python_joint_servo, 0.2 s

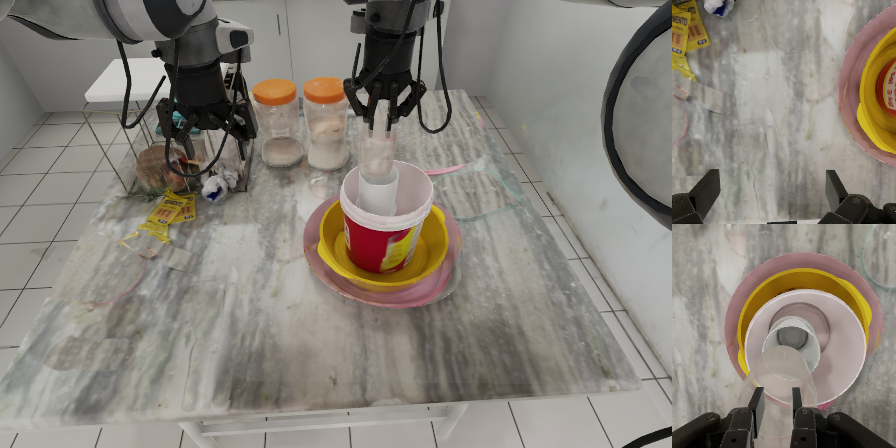R joints 7 12 10 -93 1 104 15, 595 -61 344, -2 4 -100, 3 -100 -4, 26. L joints -8 -3 4 -115 0 112 -4, 539 219 323, 0 0 -100, 0 -100 0, 88. Camera -4 0 717, 70 2 -72, 2 -100 -1
right.servo_j([0.121, 0.208, 0.178, -1.629, 0.012, 1.811, 0.262])
right.gripper.move(0.026)
left.servo_j([-0.143, -0.056, 0.075, -2.015, 0.008, 1.946, -0.070])
left.gripper.move(0.088)

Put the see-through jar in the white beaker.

right.servo_j([0.129, 0.239, 0.171, -1.596, -0.028, 1.817, 0.298])
right.gripper.move(0.066)
